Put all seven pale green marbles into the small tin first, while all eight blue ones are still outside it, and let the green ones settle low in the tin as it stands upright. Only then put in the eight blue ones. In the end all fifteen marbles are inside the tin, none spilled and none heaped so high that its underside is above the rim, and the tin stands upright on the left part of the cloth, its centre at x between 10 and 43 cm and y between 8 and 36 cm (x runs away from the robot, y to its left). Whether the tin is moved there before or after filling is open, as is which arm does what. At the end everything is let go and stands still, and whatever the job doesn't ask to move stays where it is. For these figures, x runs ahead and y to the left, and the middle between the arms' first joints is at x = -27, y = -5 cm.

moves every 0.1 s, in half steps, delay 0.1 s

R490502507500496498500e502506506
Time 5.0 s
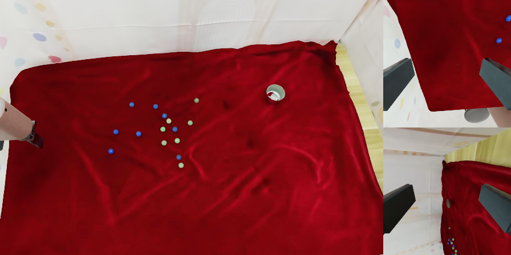C568 R618635290492536593508593465078e600615142 L415635296503600501600497506078e410615234

R457512524498484492500e505518524 L504498502
R413522549497470482500e509536553 L504498502
R376528569498456472500e513548583
R351528582500444462500e516556607
R341528587503436452500e521556631
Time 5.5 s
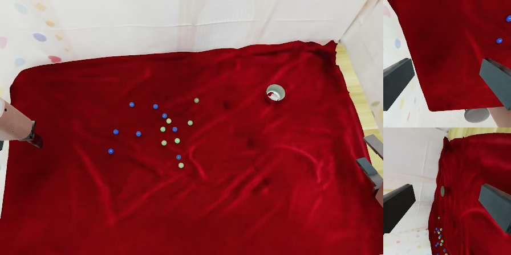C568 R599640300476540588533589468078e602622155 L415635296503600501600497506078e410615234

R345528586503432442500e522550647
R363528583504434432500e523538662
R395526580506436426500e525524666
R432522576506442424500e525508664
R468514574504452426500e524494654
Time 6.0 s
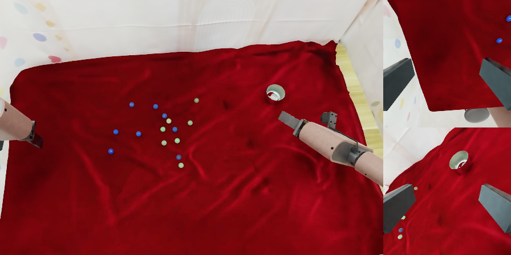C568 R567648321459560569585552507078e607632192 L415635296503600501600497506078e410615234

R496506570504462430500e520484637
R517498563503472440500e518478615
R523494547501480454500e513480585
R516494529500488472500e507486550
R505498510501496490500e503494518
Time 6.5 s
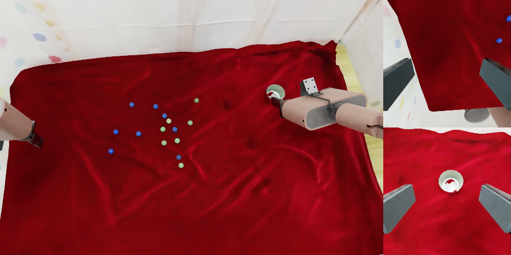C568 R568648336476576561594503534078e611628221 L415635296503600501600497506078e410615234

hold
R498506498
R498506496
R500504496
hold
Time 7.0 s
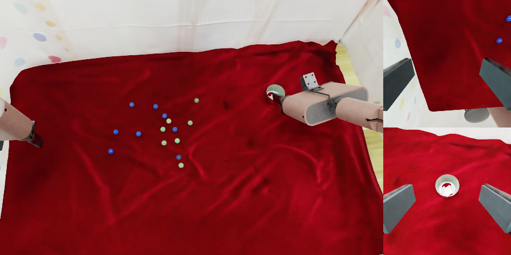C568 R568647338478576561594500535078e611628224 L415635296503600501600497506078e410615234

hold
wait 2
R495528514
R490554528
R488566531
R493540520
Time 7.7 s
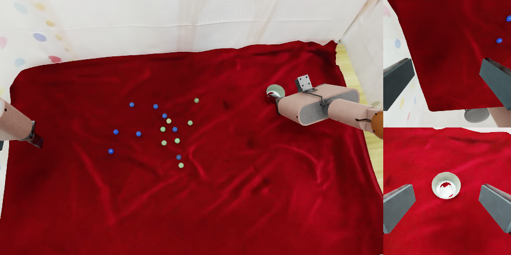C568 R568655341478576561594500534078e611628224 L415635296503600501600497506078e410615234

R493524514498500500494
R493522520500500500494e511494519
R491526522500500500491e513494519
R493524520500500498493
R495518514500500500491
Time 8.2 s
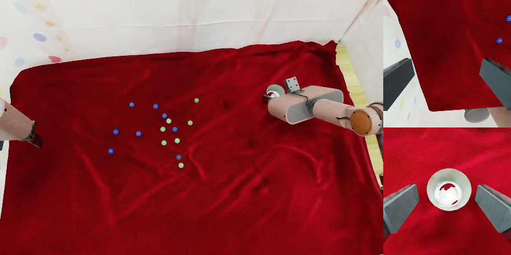C568 R565663345478577560594500535068e612627226 L415635296503600501600497506078e410615234

R495512510500500500493
R498508506500500500484
R500502504500500500486
R500500502500500500494
R500500500500500500494e514498505
